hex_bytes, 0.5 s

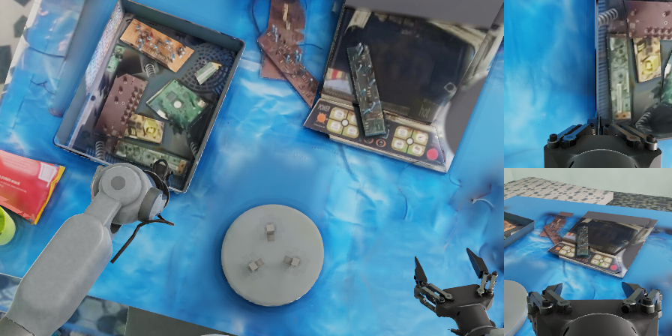R 320 1244 147, -15 58 80, 99 2 17, 89. L -167 1410 300, 9 97 24, 35 -26 90, 6. Camera 1451, 0 97 23, 100 0 0

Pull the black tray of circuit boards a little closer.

8008008008008008000008217467BA7FF7D588FFFF
